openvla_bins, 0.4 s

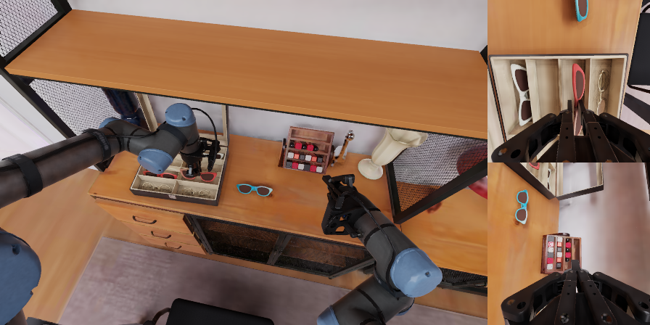R 238 47 668, -22 -50 84, 6 -86 -50, 0. L -173 35 893, 0 53 85, -14 84 -53, 12. Camera 855, 0 -53 -85

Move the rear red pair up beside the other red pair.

128 128 128 128 128 128 1 128 132 135 128 128 128 0
